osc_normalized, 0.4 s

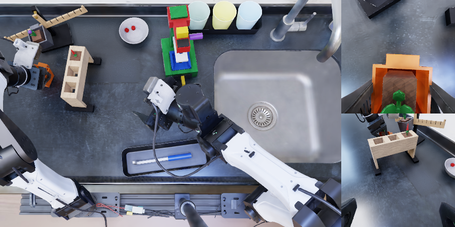R 279 66 171, 43 77 -47, 87 -49 0, 94. L 393 416 51, 39 -12 -91, -25 -97 2, 54. Camera 60 0 885, 24 0 -97, 1 -100 0

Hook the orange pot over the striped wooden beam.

[0.000, 0.000, 0.000, 0.000, 0.000, 0.000, -0.99, 0.001, -0.008, -0.014, -0.002, 0.004, -0.009, 0.73]
